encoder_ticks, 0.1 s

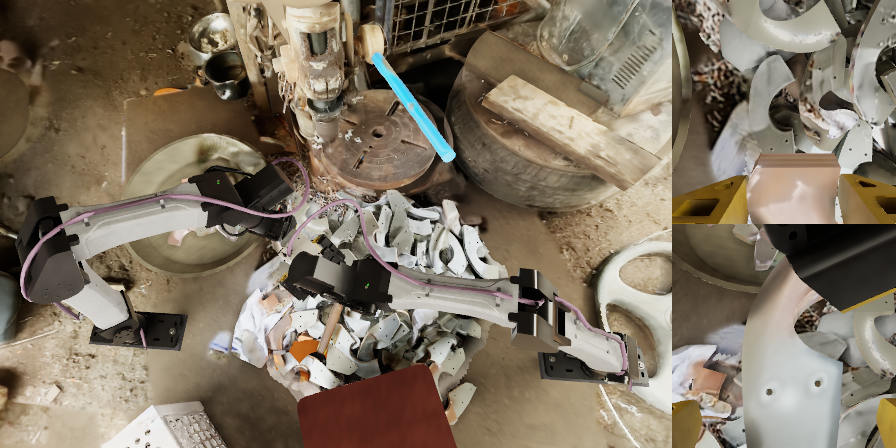R joints 81 143 128 -31 22 17, 155 125 252, 46 58 -67, 81 -58 6, 78. L joints -55 102 77 -48 -4 -38, 233 186 247, 21 -20 -96, -30 -95 13, 39. Camera -81 0 1021, 39 7 -92, 7 -100 -4
2974,3678,3503,1696,2294,2237,78,1424,3213,2926,1498,2007,1620,39

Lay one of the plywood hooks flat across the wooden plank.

2974,3679,3500,1695,2295,2238,78,1424,3213,2926,1498,2007,1620,0
